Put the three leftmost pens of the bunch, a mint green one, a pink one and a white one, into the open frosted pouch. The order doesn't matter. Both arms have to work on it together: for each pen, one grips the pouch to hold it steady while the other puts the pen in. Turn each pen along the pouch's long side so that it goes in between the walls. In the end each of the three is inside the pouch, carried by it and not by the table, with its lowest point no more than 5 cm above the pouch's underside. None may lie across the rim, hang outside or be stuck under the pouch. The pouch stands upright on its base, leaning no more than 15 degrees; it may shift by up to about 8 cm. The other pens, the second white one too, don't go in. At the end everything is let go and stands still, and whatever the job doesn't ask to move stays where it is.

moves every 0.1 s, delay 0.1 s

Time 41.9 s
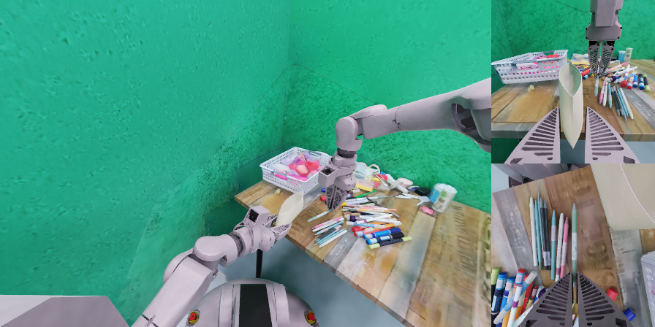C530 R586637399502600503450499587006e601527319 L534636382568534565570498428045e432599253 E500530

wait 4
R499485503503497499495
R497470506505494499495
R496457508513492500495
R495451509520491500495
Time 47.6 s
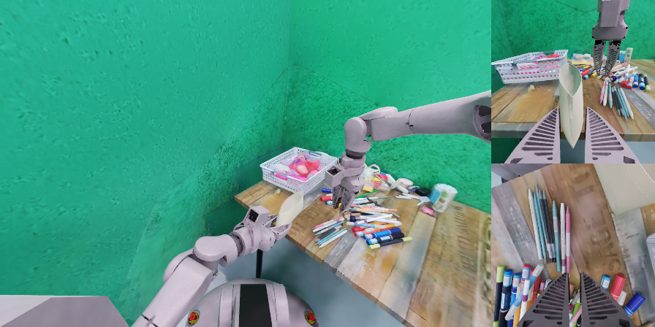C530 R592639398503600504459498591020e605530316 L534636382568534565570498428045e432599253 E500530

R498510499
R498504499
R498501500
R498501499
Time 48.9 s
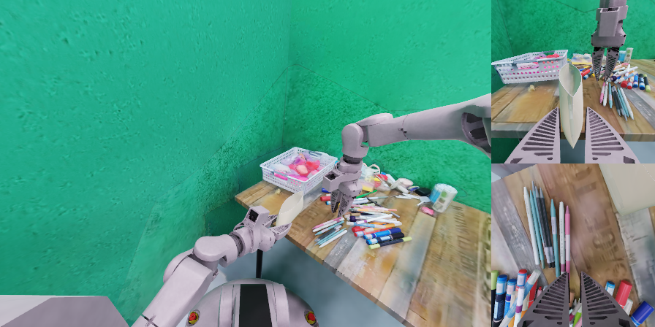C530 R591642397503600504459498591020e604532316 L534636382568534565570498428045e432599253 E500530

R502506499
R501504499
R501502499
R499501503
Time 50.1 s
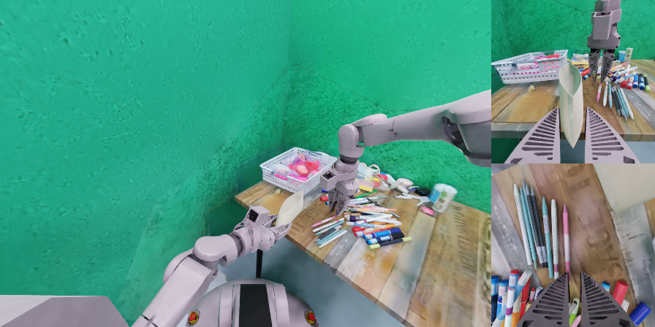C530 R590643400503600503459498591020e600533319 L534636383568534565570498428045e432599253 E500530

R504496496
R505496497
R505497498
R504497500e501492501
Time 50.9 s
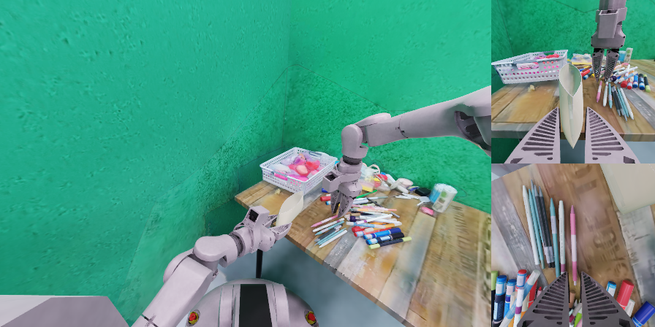C530 R592643398503600503460498592020e603530318 L534636383568534565570498428045e432599253 E500530

R499498502
R499499501
hold
hold
hold
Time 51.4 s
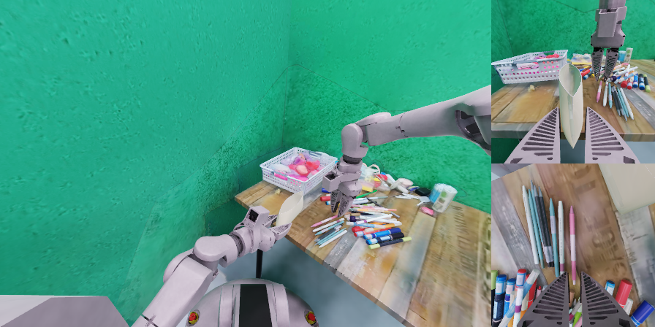C530 R591642398503600504460498591020e602530318 L534636383568534565570498428045e432599253 E500530

hold
R500501502500498500500
R500502503500496500500
R501504502
R500506499
R500507499
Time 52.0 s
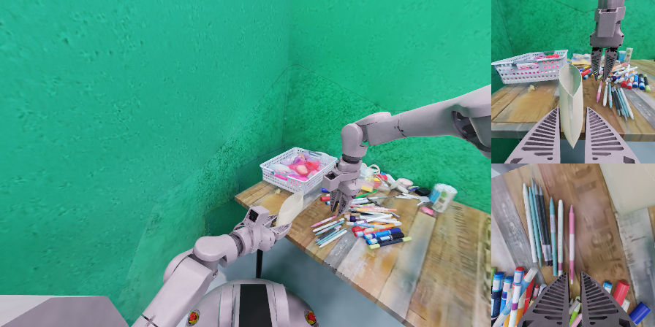C530 R591642399503600504457498590020e602531318 L534636383568534565570498428045e432599253 E500530

R501507499
R501507499
R501507500
R500506500
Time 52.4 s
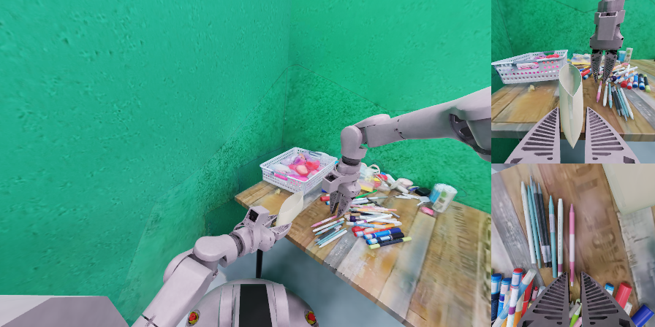C530 R591644399503600504457498590020e601532318 L534636383568534565570498428045e432599253 E500530

R500505499
R500504499499500500480
R501503499499500500480
R500503498500500500495e499497502
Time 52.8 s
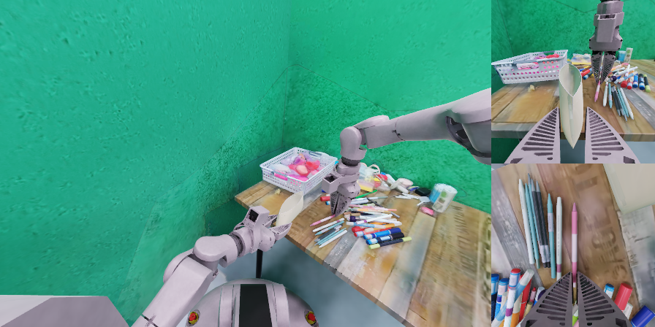C530 R591645399503600504456498590006e600532319 L534636383568534565570498428045e432599253 E500530

R500503498500500500495e499496501
R500502499499500499495
R500496498
R501491497
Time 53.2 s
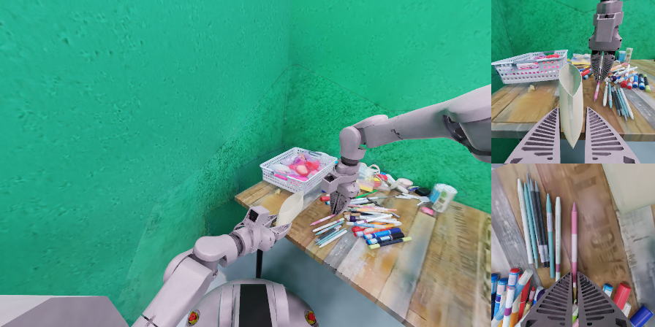C530 R591645399503600503456499590006e600530319 L534636383568534565570498428045e432599253 E500530

R501480500
R502473501
R503482502
R503493502
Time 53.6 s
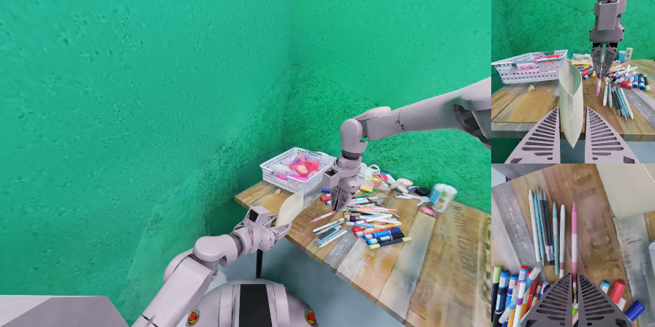C530 R590637399503600503456498590006e602527318 L534636383568534565570498428045e432599253 E500530

R503499500
R503499500
R503500500
R503500500
R502500500
hold
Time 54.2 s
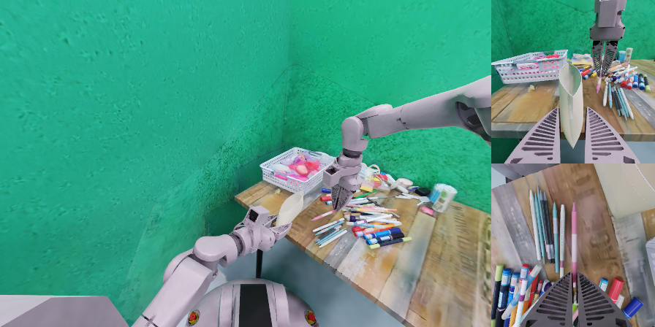C530 R591637399503600503456499590006e602526318 L534636383568534565570498428045e432599253 E500530

hold
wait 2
R498485504502496500495
R496469508505493500495
R494454512513489499495
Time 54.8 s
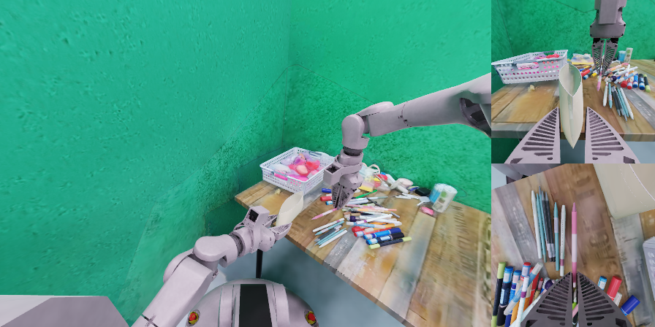C530 R590632400503600506452497588006e606521315 L534636383568534565570498428045e432599253 E500530

R493446512519488499495
R485442512522489500495
R481445511523489501495
R471454508522488502495
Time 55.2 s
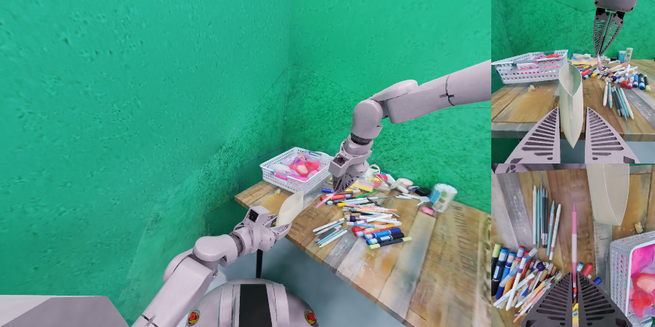C530 R586612403502594534438475574006e618508303 L534636383568534565570498428045e432599253 E500530

R464460507522487502495
R460470505522486502495e521510468
R457477503521486503495e518518472
R456487498519487502495
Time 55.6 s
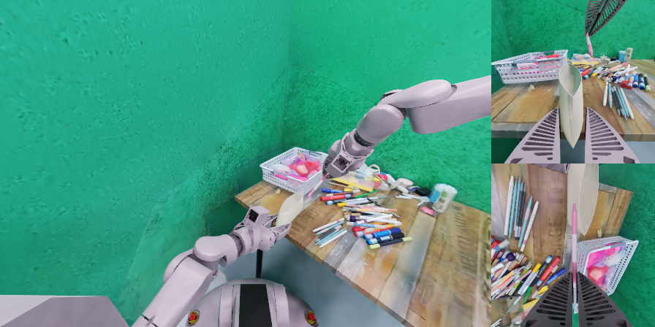C530 R571600406491579561426454549006e626507291 L534636383568534565570498428045e432599253 E500530

R455491497519486500495
R459500492520488497495
R464511485520490495495
R469519480520491494495
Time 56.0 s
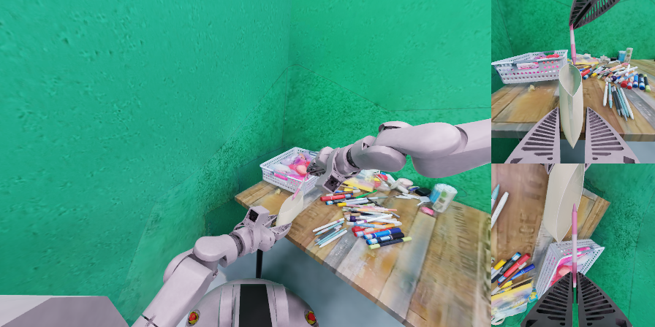C530 R556598404482557580417447519006e628514289 L534636383568534565570498428045e432599253 E500530

R475525477520492493495e491534521
R480532476516493494495e489542521
R486541475512495494495
R491541480507496495495
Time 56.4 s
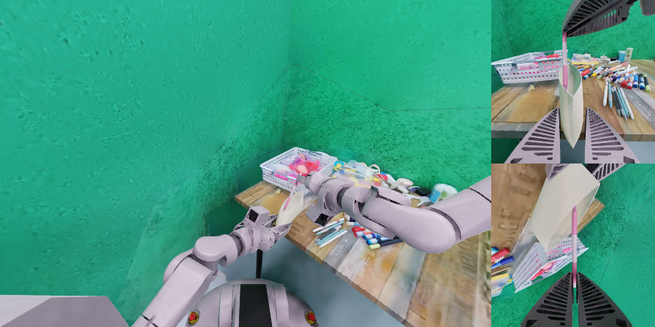C530 R549604398479535591411454497006e625526295 L534636383568534565570498428045e432599253 E500530

R490537485504497498495e493540501
R494526491e501534489
R501525491
R499512495499499499516
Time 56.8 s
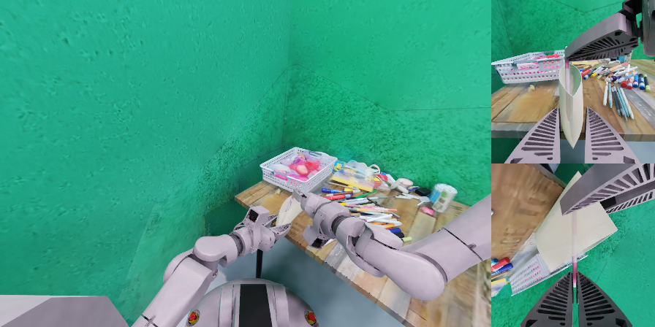C530 R547615394477532592411456493006e622537297 L534636383568534565570498428045e432599253 E500530

R497503498500499499516e502505495
R496500499500499500513e502504495
R499503498
R497502498
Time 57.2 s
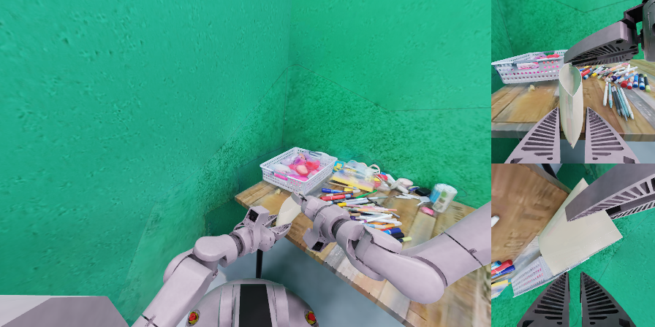C530 R547615394477532592410456493020e623539295 L534636383568534565570498428045e432599253 E500530

R497502498
R498501499
hold
hold
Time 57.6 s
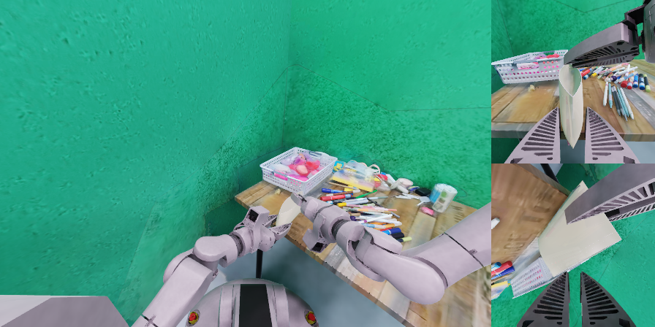C530 R546616394477532592410456493020e623538294 L534636383568534565570498428045e432599253 E500530

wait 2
R510497492498501500500
R521493483495503501500
R530490485488509503500e522481461
R533489490482514504500e520480460
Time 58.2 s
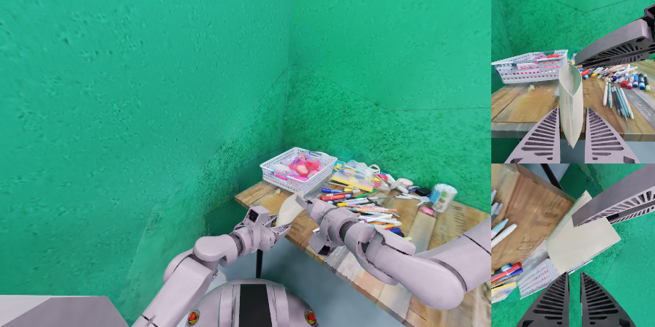C530 R553616388481542589411454503020e627534288 L534636383568534565570498428045e432599253 E500530

R534491496480515505500
R533491503481514505500
R531492511482514505500
R531497514481514504500
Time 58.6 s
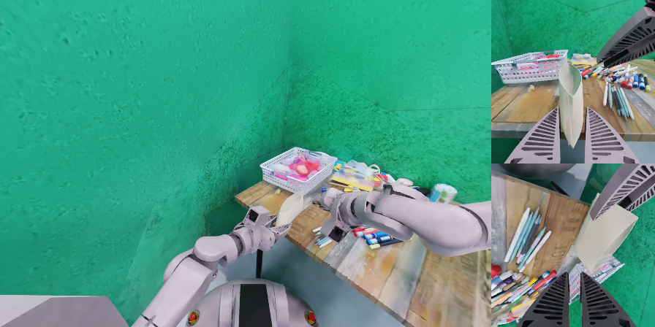C530 R566617385495568573419455537020e631527280 L534636383568534565570498428045e432599253 E500530

R532502516481514503500
R532504516481514503500
R532506515480514503500
R532508514479514503500
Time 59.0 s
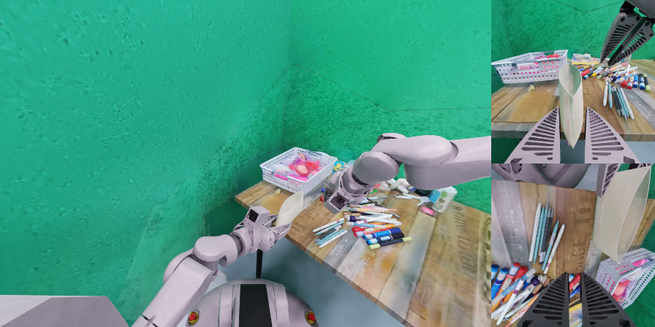C530 R579621390504587549433466566020e628522289 L534636383568534565570498428045e432599253 E500530

R530513513479513503500
R528521510479513503500
R522528507478514503500
R517533504478514503500
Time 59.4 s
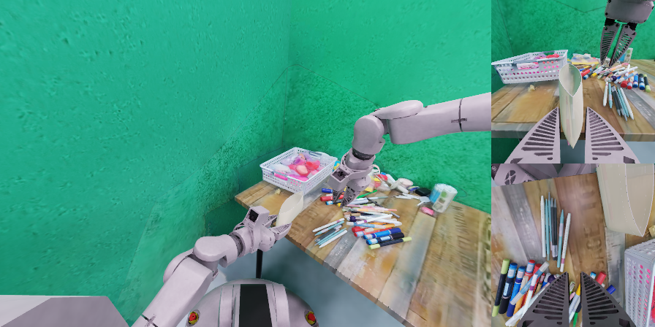C530 R589627394504598518451486586020e618522304 L534636383568534565570498428045e432599253 E500530

R509536502485508502500
R504537499492504500500
R502528497496502500500
R501519498
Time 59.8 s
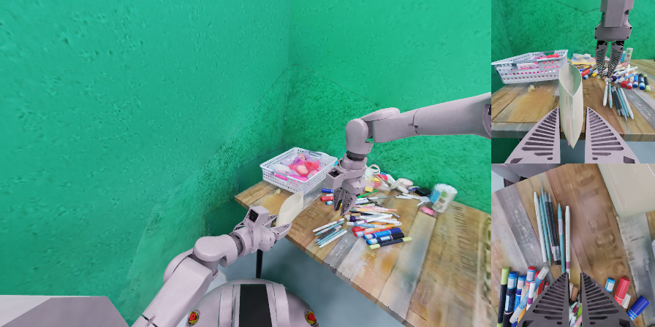C530 R592640395503600503459498591020e608529314 L534636383568534565570498428045e432599253 E500530

R501509500e497499502
R500503500e499495502
R502497504
R502497503
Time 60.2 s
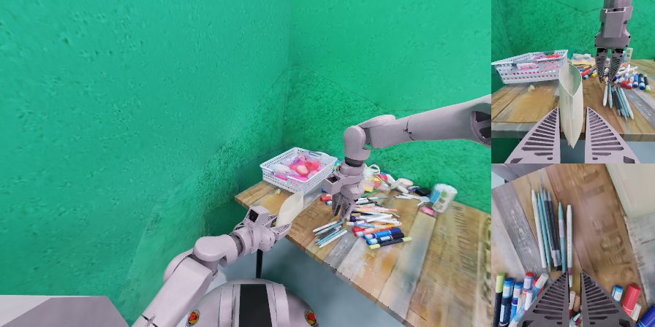C530 R591642394502600503459498591020e606530315 L534636383568534565570498428045e432599253 E500530

R503498501
R503498501
R502499501
hold
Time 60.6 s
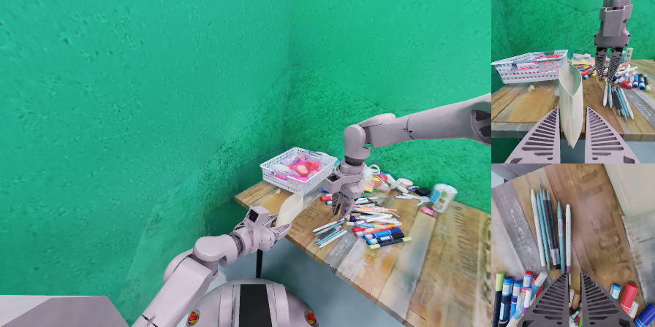C530 R592642395503600503459498591020e606530315 L534636383568534565570498428045e432599253 E500530

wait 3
R501502500
R501505500
R501506500
R500508498
R499506498
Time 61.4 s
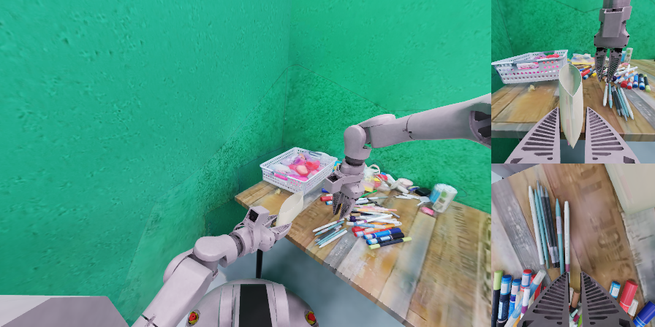C530 R592643395503600504459498591020e606530315 L534636383568534565570498428045e432599253 E500530

R499504497
R497503501
R496503505
R494502507
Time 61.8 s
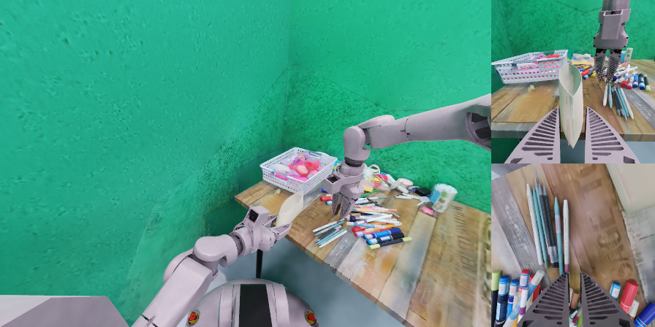C530 R592643397504600504459498591021e604531316 L534636383568534565570498428045e432599253 E500530

R492502507e488502507
R494503504e492499505
R498498503
R498494502
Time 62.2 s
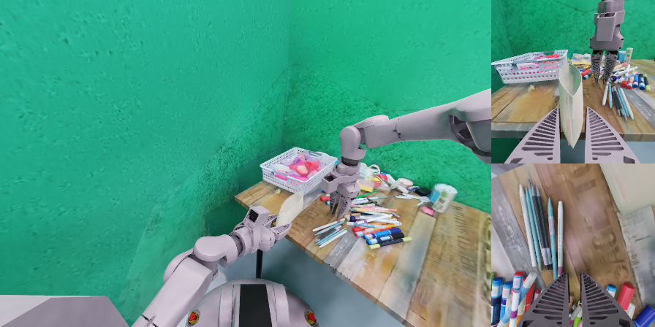C530 R591644399503600503459498591021e601532318 L534636383568534565570498428045e432599253 E500530

R500496497
R502498493
R504498494
R504498495
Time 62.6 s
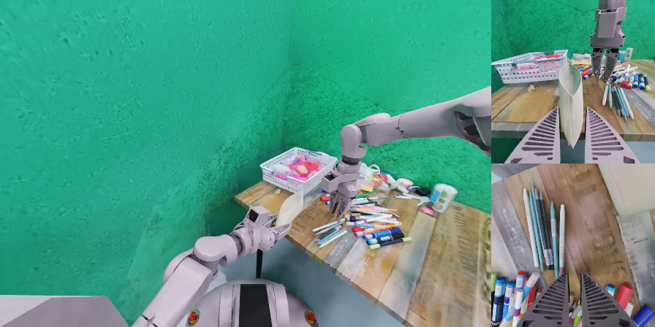C530 R590642397502600503459498591021e603530317 L534636383568534565570498428045e432599253 E500530

R504499496
R504499498
R503500500
R503500500
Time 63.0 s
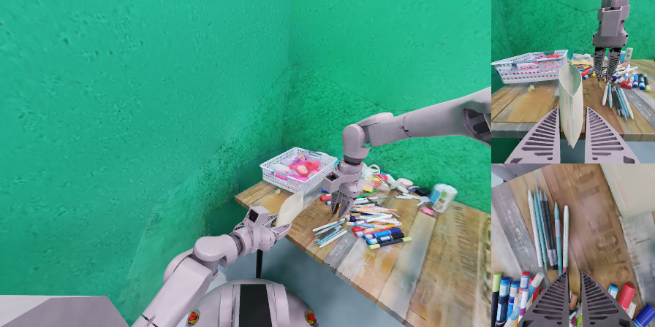C530 R591642396502600503459498591021e604529316 L534636383568534565570498428045e432599253 E500530

R502501500
R502501500
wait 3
R503501497500501500500
R505503494500503500500
